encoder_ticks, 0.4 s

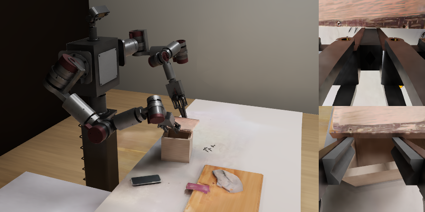R joints 141 -80 -82 -64 52 104 -66, 429 -96 168, 1 71 -71, 100 -2 -1, 44. L joints -6 77 9 -98 -69 75 -15, 439 100 181, 39 -14 -91, -92 1 -40, 0. Camera 933 -1681 912, -32 88 -34, 94 34 0
3657,1143,1113,1315,2640,3235,1292,44,1983,2929,2145,930,1268,2906,1880,0

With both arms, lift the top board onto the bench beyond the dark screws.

3636,1106,1109,1264,2610,3200,1358,44,1990,2866,2141,911,1272,2870,1969,0
